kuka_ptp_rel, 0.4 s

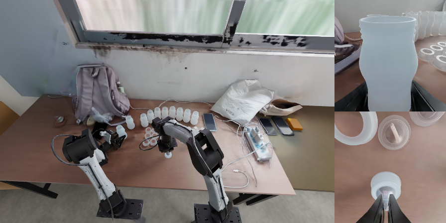R joints 41 121 93 -67 0 21, 286 18 41, -6 -6 -100, 33 -94 3, 9. L joints 38 126 36 71 69 14, 381 329 44, 84 -53 -11, -53 -85 6, 49. Camera -87 -3 799, 67 4 -74, 6 -100 0

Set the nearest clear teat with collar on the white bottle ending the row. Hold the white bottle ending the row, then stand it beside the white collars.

R: PTP_REL {A1 -1.76, A2 -4.26, A3 6.36, A4 -10.56, A5 -0.10, A6 -1.79}
R: GRIP(0.0)
L: PTP_REL {A1 -4.95, A2 -14.79, A3 -5.64, A4 -18.35, A5 1.62, A6 8.74}
L: GRIP(7.1)
